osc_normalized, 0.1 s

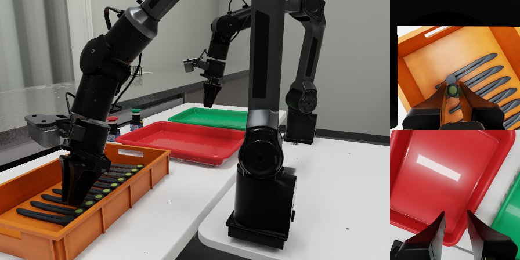R 249 -111 126, 16 8 -98, 43 -90 0, 31. L 287 398 52, 15 33 -93, 91 -41 0, 20. Camera -89 745 293, 39 -88 -27, -91 -41 0

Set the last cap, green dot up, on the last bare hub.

[0.000, 0.000, 0.000, 0.000, 0.000, 0.000, 0.39, 0.002, 0.009, -0.012, 0.000, 0.000, 0.000, 0.71]
